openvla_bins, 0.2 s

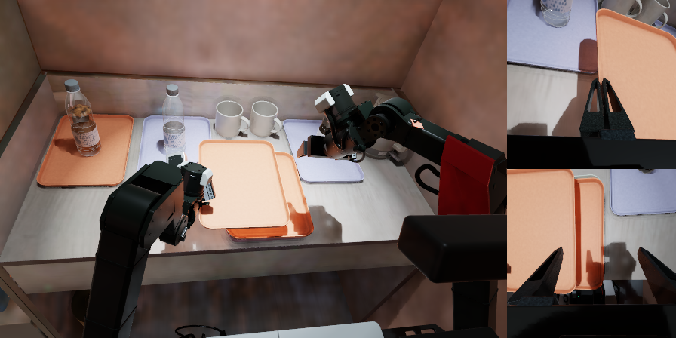R 153 -33 762, -23 17 96, 97 7 22, 89. L -140 30 827, -2 -30 95, 98 -21 -4, 1. Camera 719, 14 -69 -71

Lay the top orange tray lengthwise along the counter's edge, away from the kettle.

128 133 135 126 124 131 127 128 128 128 128 128 128 0
